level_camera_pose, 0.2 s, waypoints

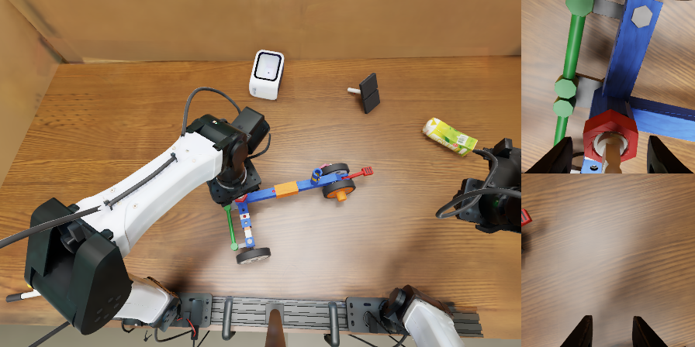R 349 519 150, 9 94 32, 96 1 -27, 26. L -82 627 212, -1 100 -1, 90 1 44, 44. Camera 748, -4 92 38, 100 5 0
R587630287509594532596501473026 L479657303499600499590501544044

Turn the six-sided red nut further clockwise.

R587630287508594532596501473027 L479658303500600499589501546044
